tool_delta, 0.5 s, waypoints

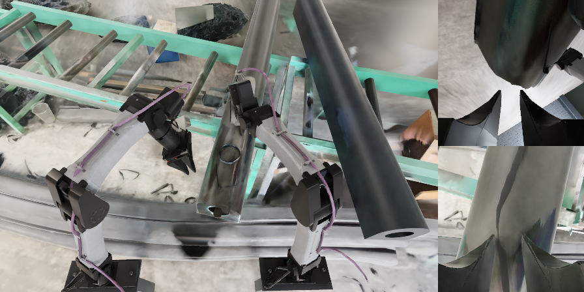R 93 659 571, 0 61 79, 100 -1 1, 31. L -71 640 343, 50 86 -11, 86 -50 7, 21. Camera 1563, 2 83 55, 100 -3 0

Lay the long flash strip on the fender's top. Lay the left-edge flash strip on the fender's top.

R534512460498503502501 L489483484501503506501
